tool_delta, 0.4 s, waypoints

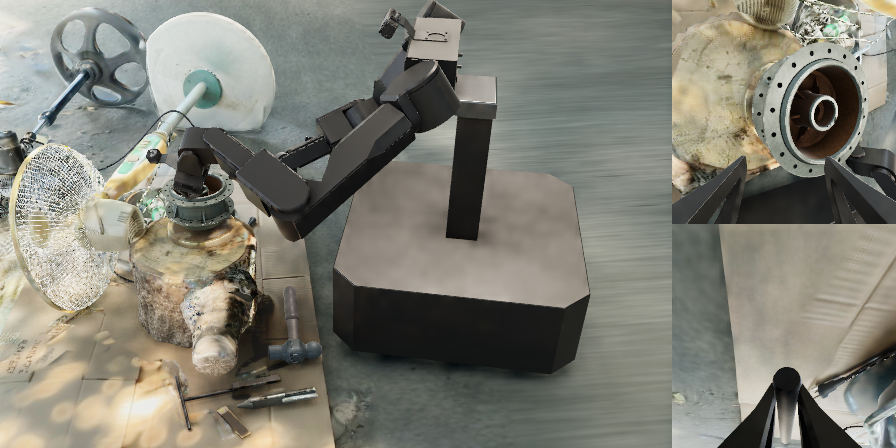R -156 1284 1890, -10 95 28, -96 -1 -29, 16. L -341 953 1554, -18 88 45, 16 -42 89, 60. Base. Camera 1386, 0 56 83, 100 0 0

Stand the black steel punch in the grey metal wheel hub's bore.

R470532359487540532484 L500500500500500500501 B500500500
